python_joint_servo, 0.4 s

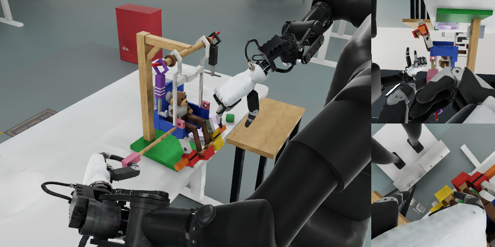R joints 74 -33 -4 114 -87 5 -27, 318 -15 159, -9 23 -97, 65 75 12, 70, tips -2 84 204, -5 176 213, -16 119 142, -33 121 143, -50 129 144. L joints -25 45 -53 -57 67 -32 -29, 433 287 177, -4 -99 -15, 100 -3 -3, 19, tips 40 112 198, 44 155 201, 41 120 137, 59 123 134, 77 131 132. Camera -9 727 686, 46 -70 -55, -83 -55 1
right.servo_j([1.297, -0.570, -0.076, 1.989, -1.522, 0.089, -0.472])
right.gripper.move(0.070)
right.move_thumb(-0.002, 0.084, 0.204)
right.move_index(-0.005, 0.176, 0.213)
right.move_middle(-0.016, 0.119, 0.142)
right.move_ring(-0.033, 0.121, 0.143)
right.move_little(-0.050, 0.129, 0.144)
left.servo_j([-0.434, 0.789, -0.917, -0.999, 1.165, -0.565, -0.503])
left.gripper.move(0.019)
left.move_thumb(0.040, 0.112, 0.198)
left.move_index(0.044, 0.155, 0.201)
left.move_middle(0.041, 0.120, 0.137)
left.move_ring(0.059, 0.123, 0.134)
left.move_little(0.077, 0.131, 0.132)

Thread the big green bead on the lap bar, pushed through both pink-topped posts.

right.servo_j([1.116, -0.733, 0.001, 1.926, -1.201, -0.013, -0.280])
right.gripper.move(0.071)
right.move_thumb(-0.002, 0.085, 0.204)
right.move_ring(-0.033, 0.122, 0.143)
left.gripper.move(0.000)
left.move_index(0.044, 0.154, 0.201)
